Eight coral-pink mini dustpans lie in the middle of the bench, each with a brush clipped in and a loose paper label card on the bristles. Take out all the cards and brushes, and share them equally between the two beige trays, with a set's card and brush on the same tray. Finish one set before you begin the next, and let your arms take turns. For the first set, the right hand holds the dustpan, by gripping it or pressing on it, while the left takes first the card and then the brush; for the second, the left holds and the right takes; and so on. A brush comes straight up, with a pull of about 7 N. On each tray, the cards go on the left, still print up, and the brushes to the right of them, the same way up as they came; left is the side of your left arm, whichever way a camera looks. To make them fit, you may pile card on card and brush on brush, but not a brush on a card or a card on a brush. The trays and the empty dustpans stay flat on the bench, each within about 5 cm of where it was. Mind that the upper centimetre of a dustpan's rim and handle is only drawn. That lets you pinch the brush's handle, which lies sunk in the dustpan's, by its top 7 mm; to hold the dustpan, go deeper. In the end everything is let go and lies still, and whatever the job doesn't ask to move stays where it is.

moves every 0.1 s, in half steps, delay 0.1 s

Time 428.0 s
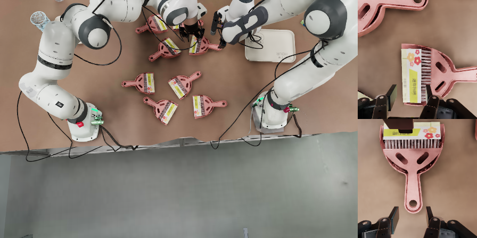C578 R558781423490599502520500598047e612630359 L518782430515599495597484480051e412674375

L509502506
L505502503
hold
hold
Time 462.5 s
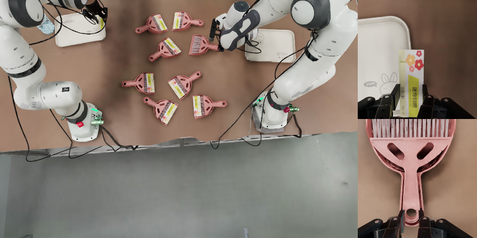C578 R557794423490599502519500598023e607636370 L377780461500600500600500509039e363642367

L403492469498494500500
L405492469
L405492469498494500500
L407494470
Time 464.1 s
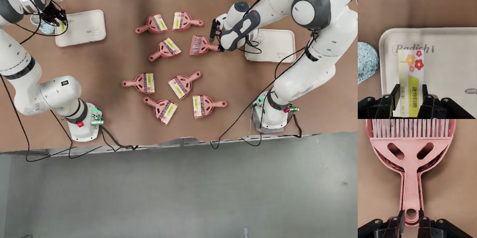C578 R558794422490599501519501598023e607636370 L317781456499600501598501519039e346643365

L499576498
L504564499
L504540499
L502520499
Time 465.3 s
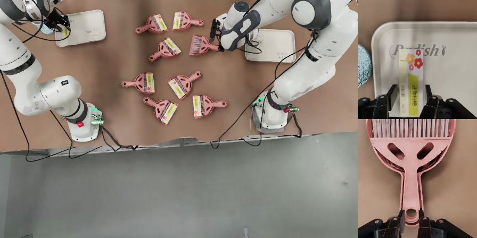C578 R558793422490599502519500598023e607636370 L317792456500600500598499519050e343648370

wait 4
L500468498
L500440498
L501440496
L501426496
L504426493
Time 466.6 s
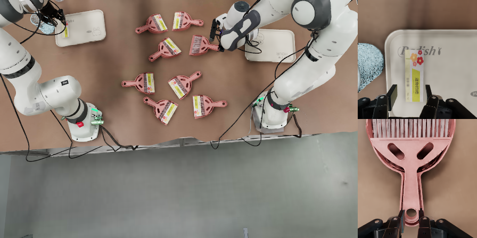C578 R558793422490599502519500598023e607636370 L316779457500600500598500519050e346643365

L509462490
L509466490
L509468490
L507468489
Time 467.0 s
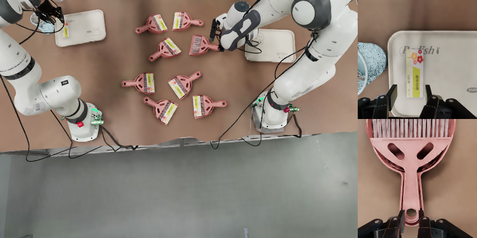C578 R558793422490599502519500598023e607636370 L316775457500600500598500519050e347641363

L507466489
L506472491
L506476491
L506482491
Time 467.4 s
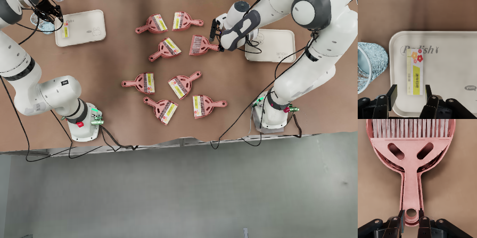C578 R558793422490599502519500598023e607636370 L316773456500600500598500519050e347640362

L506486491
L506488491
L506488491
L506488491
L504490493
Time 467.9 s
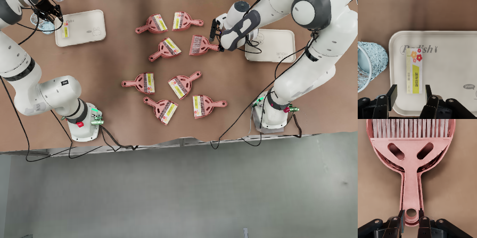C578 R558793422490599502519500598023e607636370 L317772456500600500598500519050e347640361

L502494492
L500500494
L500502494
L500504498
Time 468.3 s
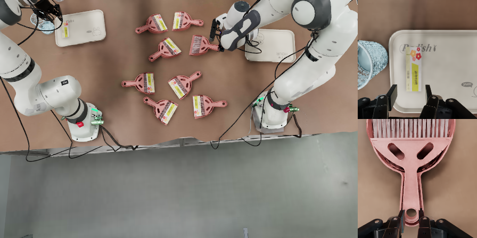C578 R558793422490599502519500598023e607636370 L317771455501600500598500519050e348639360

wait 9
L502500507e501500502
L514502516502496500500e503502505
L536502530504492499500e507506512
L562504549505488497500e513510520
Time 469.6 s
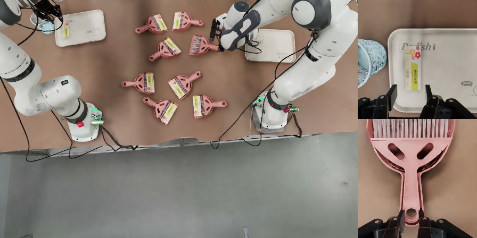C578 R558793422490599502519500598023e607636370 L319771456501600500598499519050e348639361

L590506566507482498500e521514530
L615510581507478496500e527520540
L641514594506474493500e531528549
L664520600507470489500e535534558
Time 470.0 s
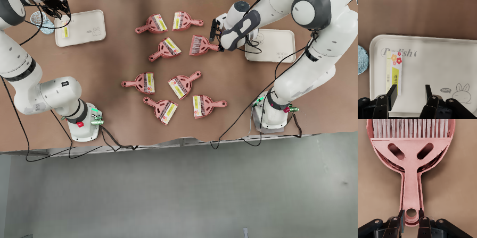C578 R558793422490599502519500598023e607636370 L332770462503600503597496526050e351640362

L684524603505468487500e541540564
L706526600503464486500e549546566
L726526595502462484500e557550566
L746526586501458482500e566552566
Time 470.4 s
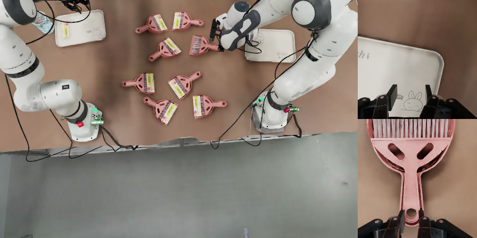C578 R558793422490599502519500598023e607636370 L361770474509599507591489539050e358643368

L763528571499456479500e575556562
L775528556497456479500e582558558
L786530536493454478500e588562553
L699526528494466484500e564550541
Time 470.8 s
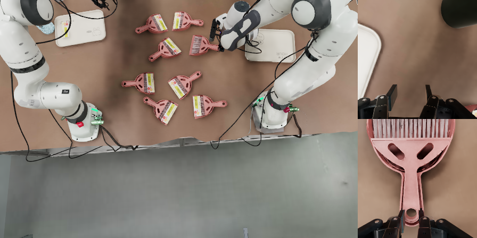C578 R558793422490599502519500598023e607636370 L408772481520598509579479558050e370648374

L705526515492466482500e569552536
L717524500488462481500e575554531
L757524479485458478500e588560527
L702522484489468485500e571552522
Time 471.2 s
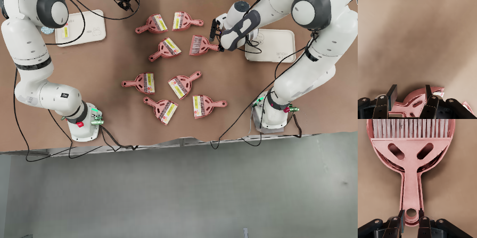C578 R558793422490599502519500598023e607636370 L436773479527596507568475569050e379653377

L713524468486468484500e578554518
L716526454482464483500e581558513
L738526433478460480500e591562507
L752526410476460479500e599566499
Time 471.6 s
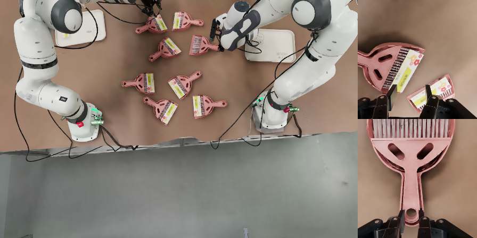C578 R558793422490599502519500598023e607636370 L474774468536593503552477582050e392659377

L747528396474460481500e599566492
L728526391471462484500e594566487
L702526395472464487500e586564485
L678524401474468489500e578562485
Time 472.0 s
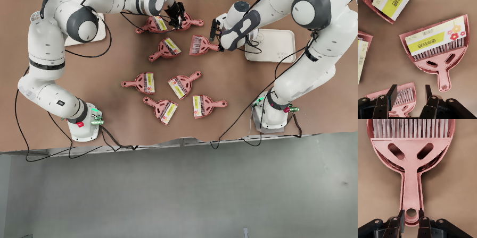C578 R558793422490599502519500598023e607636370 L506775450544590497537485591050e404664375

L653524409476470490500e568558484
L630522420477474492500e560554484
L607522437481478495500e551548486
L582520455486482497500e542542490
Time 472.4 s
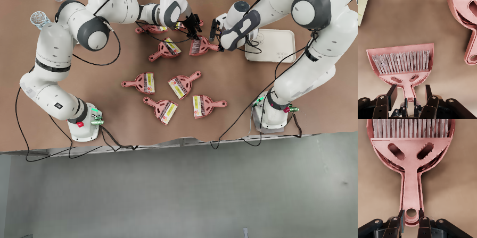C578 R558793422490599502519500598023e607636370 L528776432549587491525496597050e412668371

L558518476490486498500e530536495
L536518495496490499500e520530501
L521516507498492500500
L514516512500494500500
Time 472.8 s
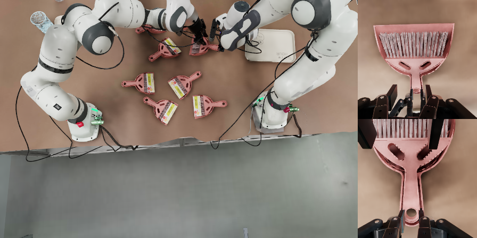C578 R558793422490599502519500598023e607636370 L536776426550586489521500598050e416671370

L511516513
L512518511
L512518511
L510516511
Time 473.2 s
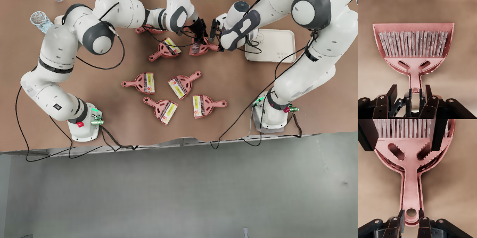C578 R558793422490599502519500598023e607636370 L536777427551586489519501598050e416672370

L509512506
L507506504
L504502501
hold
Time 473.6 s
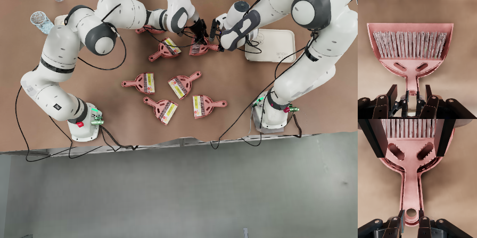C578 R558793422490599502519500598023e607636370 L537779428551586490518501598050e417674371

hold
L496498499
L496498499
L496500499
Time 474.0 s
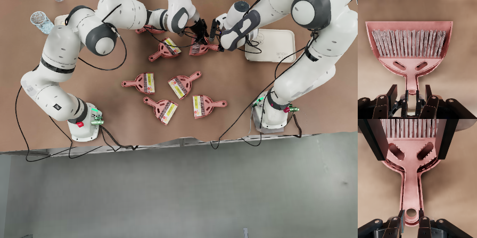C578 R558793422490599502519500598023e607636370 L538779428551586490519500598050e417674370

L496500499
L496500499
L496500499
L496500499
L510510494500500500488
L523520491500500500488
L534532488500498500491
L539538491
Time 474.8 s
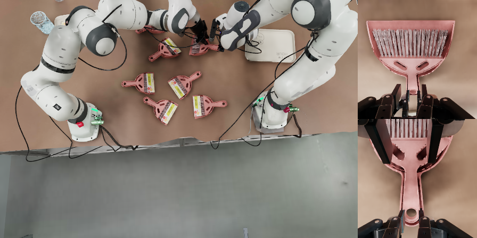C578 R558794422490599502519500598023e607636370 L539780426550586490519501598038e418675370

L540538496
L532532502
L527528507
L520524509
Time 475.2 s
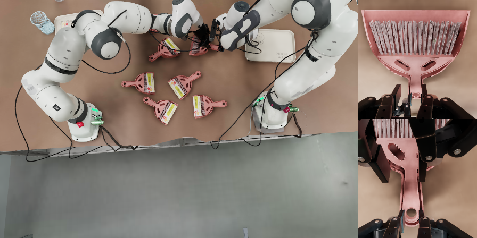C578 R558794422490599502519500598023e607636370 L543784424550586490518501598038e421679370

L518522511
L516522510
L515520508
L515518508
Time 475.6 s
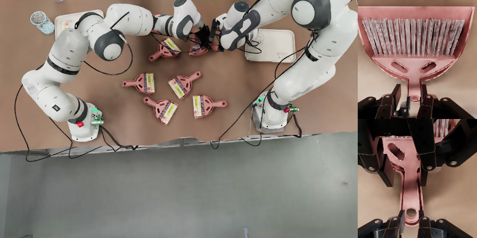C578 R558794422490599502519500598023e607636370 L544787424550586490518501598038e422683370

L513518507
L511514507
L510510509
L508508508
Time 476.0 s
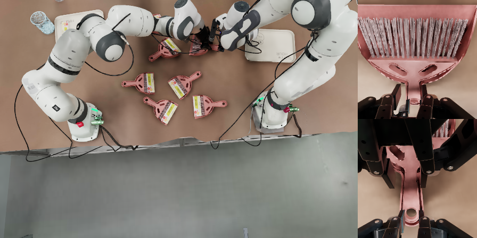C578 R558794422490599502519500598023e607636370 L545789424550586490518501598038e423684370

L508506508
L507504506
L507504506
L507504506
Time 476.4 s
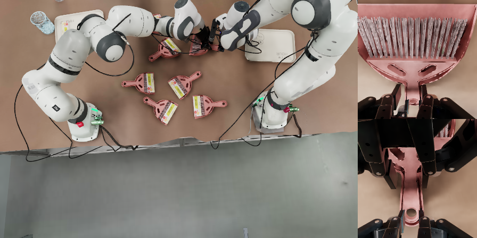C578 R558794422490599502519500598023e607636370 L545789425550586490518501598038e423685370

L505504503
L501502502
hold
hold
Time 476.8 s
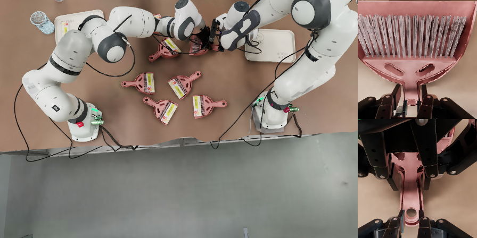C578 R558794422490599502519500598023e607636370 L546790425551586491518500598038e424686370

hold
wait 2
L499500498500500500462
L499500498500500500462
L499500498500500500466
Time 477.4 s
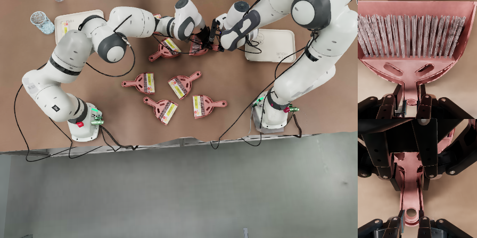C578 R558794422490599502519500598023e607636370 L546790425551586491518500598029e424686370

L499500498500500500477
L498500500500500500483
L498500500500500500483
L498486500500500500483
L498472500
L498458500
L498442500
L484430500
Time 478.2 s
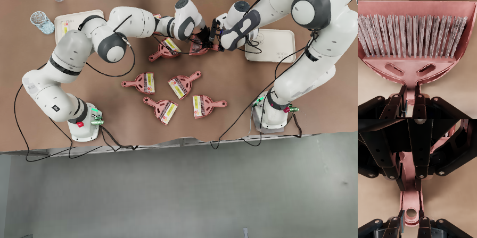C578 R558793423489599502519500598023e607636370 L546789426551586491518500598017e424685370

L470422503
R499500496 L443426506
R501500496 L413440509
R503502495 L392456510495500503490
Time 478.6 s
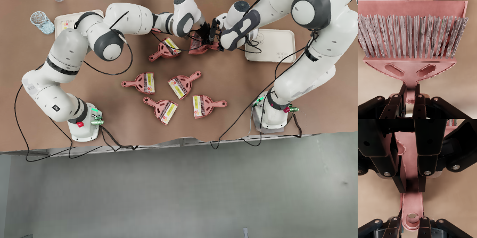C578 R557793423489599503519500598024e607636370 L543781427551586492517499599017e420679370

R506502493 L380468511498498501490
R506502493 L376476508
L382482495498498500490
R501496502500500500520 L386484487
